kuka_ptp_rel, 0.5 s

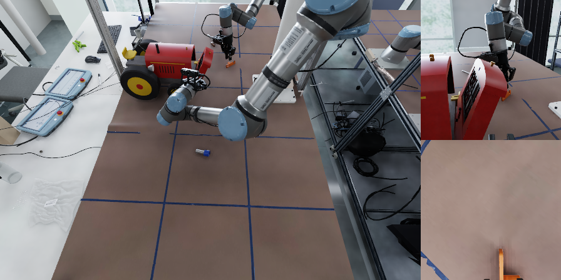R joints 27 -79 112 -75 118 32, 295 -239 68, -12 14 -98, 63 -75 -19, 32. L joints -52 -129 -54 -228 -147 -33, 468 205 244, -25 -91 -34, -96 27 0, 16. Camera 375 1114 1009, 2 -56 -83, -100 -3 0

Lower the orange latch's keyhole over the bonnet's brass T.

R: PTP_REL {A1 -0.26, A2 1.72, A3 -2.83, A4 1.13, A5 -0.30, A6 0.19}
R: GRIP(16.9)
L: GRIP(16.2)
